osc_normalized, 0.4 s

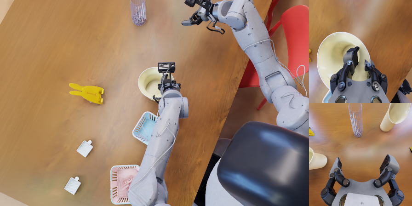R 539 -484 223, 78 13 -61, 17 -99 0, 121. L 441 -212 133, 41 -49 -77, -78 -63 -1, 8. Camera 288 103 1368, 11 -16 -98, -81 -59 0

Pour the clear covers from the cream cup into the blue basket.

[0.000, 0.000, 0.000, 0.000, 0.000, 0.000, -1.00, 0.003, -0.004, -0.070, 0.015, -0.021, 0.002, 1.00]
